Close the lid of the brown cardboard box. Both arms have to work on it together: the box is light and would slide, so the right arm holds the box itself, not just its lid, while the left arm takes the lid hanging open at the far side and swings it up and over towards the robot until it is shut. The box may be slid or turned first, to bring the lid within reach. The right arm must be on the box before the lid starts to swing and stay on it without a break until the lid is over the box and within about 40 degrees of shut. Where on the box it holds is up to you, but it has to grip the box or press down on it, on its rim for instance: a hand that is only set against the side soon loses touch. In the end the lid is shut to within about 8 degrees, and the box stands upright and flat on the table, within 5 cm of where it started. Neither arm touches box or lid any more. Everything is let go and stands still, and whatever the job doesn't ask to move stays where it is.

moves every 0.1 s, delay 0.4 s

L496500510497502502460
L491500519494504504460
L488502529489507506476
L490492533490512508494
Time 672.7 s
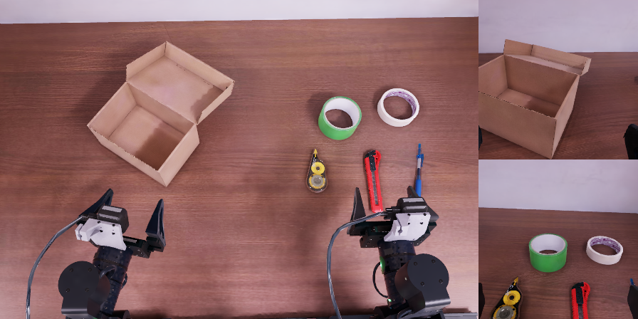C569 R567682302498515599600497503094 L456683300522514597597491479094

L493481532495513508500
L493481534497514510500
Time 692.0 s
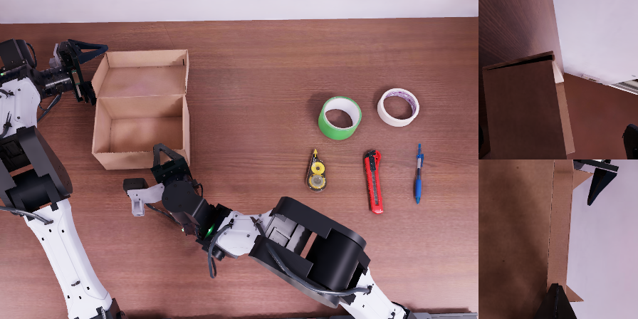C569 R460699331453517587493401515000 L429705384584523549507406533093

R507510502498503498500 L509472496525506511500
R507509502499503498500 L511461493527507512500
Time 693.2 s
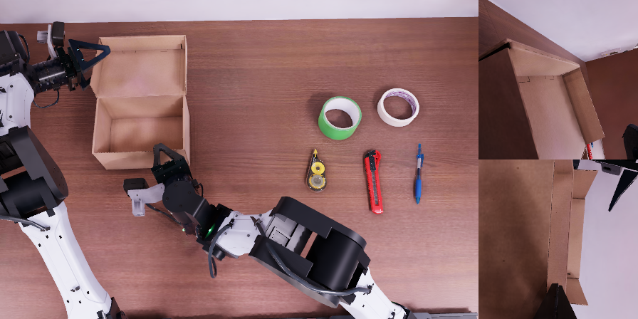C569 R460699331453517587493401515000 L431694381584522549537409479093

R507510502498502497500 L510462477531509519500
R506509502498502498500 L509463475531509519500
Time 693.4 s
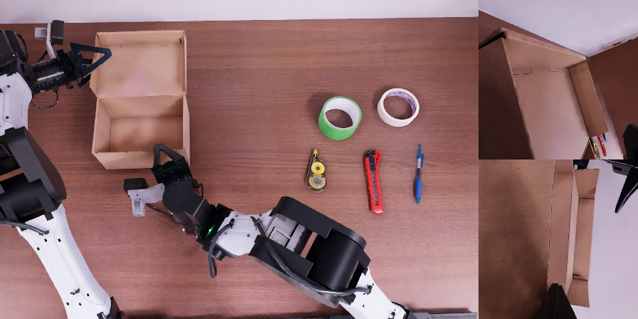C569 R460699332453517587493401515000 L432691379584523549542415467093

R506509501498502498500 L507465473530509520500
R506509501498502498500 L506468471530509520500
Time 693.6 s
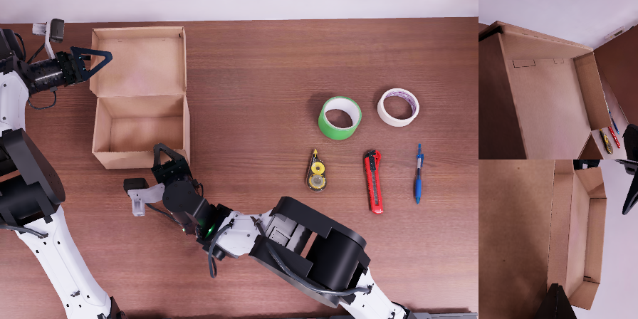C569 R460699332453517587493401515000 L433688377584524548547423456093

R506510501498502498500 L505471469529509521500
R505509501498502498500 L504474468529509522500
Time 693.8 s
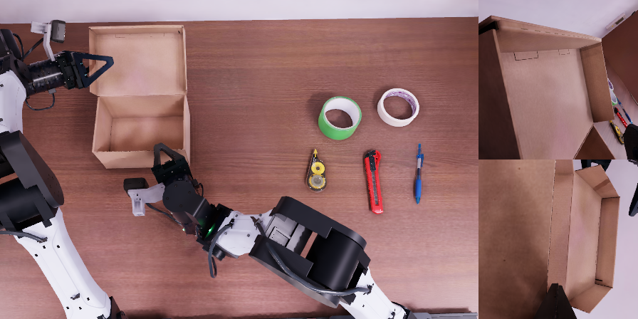C569 R460699332453517587493401515000 L434685374584525548551433445093

R505510500498502498500 L501478465528509522500
R505510500498502498500 L500480463528510522500
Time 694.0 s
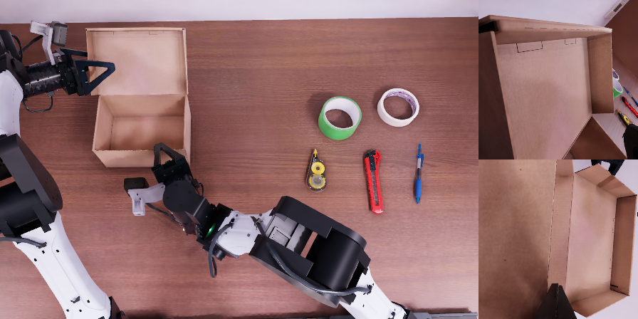C569 R460699332453517587493401515000 L435682370584527547553444436093

R505509500498502498500 L499482458525510523500
R505510500498502498500 L499485455523510525500
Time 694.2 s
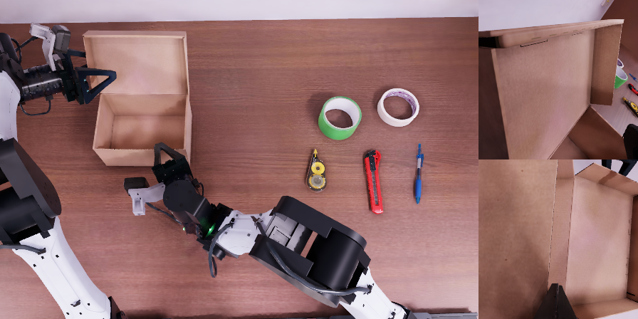C569 R460699332453516587493401515000 L436680366584529546554457428093

R505509500498502498500 L500486466518507520500
R505509500498502498500 L500491466512506518500
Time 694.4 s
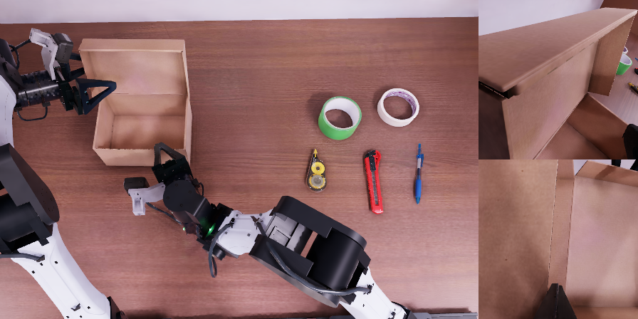C569 R460699332453516587493401515000 L437679361583532545554469422093

R505509500498502498500 L501498464505504515500
R505510500498502498500 L500502462501502514500
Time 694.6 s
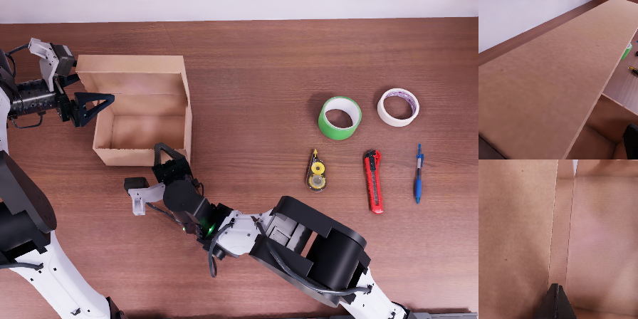C569 R460699332453516587493401515000 L436679354582536544553481417093

R505509500498502498500 L500498473502501511500
R505510500498502498500 L500499477502501509500
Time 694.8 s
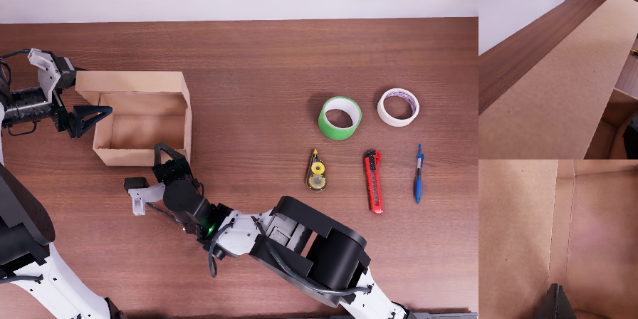C569 R460699332453516587493401515000 L436677349580541544551493414093

R505509500498502498500 L500502479501501507500
R505510500498502498500 L500504479500500506500
